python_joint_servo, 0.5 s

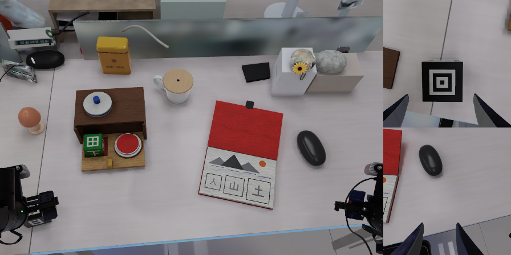R joints -38 55 51 -49 -18 -22, 233 -430 170, 63 -14 -77, -21 -98 0, 39. L joints 6 69 48 -47 -3 -10, 261 329 86, 34 8 -94, 22 -98 0, 80. Camera 30 15 865, 49 -9 -86, -7 -100 7
right.servo_j([-0.662, 0.960, 0.894, -0.854, -0.318, -0.375])
right.gripper.move(0.039)
left.servo_j([0.100, 1.203, 0.829, -0.822, -0.057, -0.166])
left.gripper.move(0.080)

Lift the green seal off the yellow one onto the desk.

right.gripper.move(0.040)
left.servo_j([-0.088, 1.259, 0.843, -0.592, -0.151, -0.264])
left.gripper.move(0.070)
